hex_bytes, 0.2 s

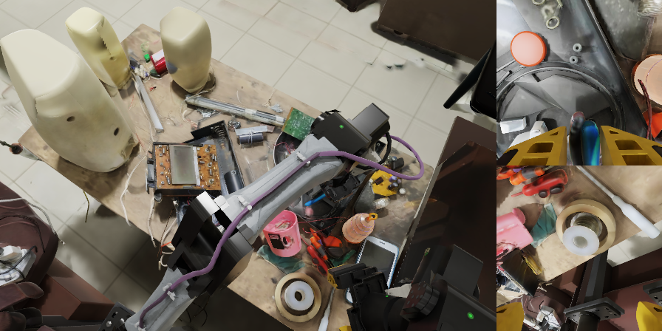R 156 589 19, -33 93 17, 20 25 -95, 71. L 185 654 259, 22 97 7, 44 -4 -90, 18. Camera 757, 0 90 43, 100 0 0

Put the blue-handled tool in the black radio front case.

8008008008008008003977EF7F885E7E97D18A3FFF
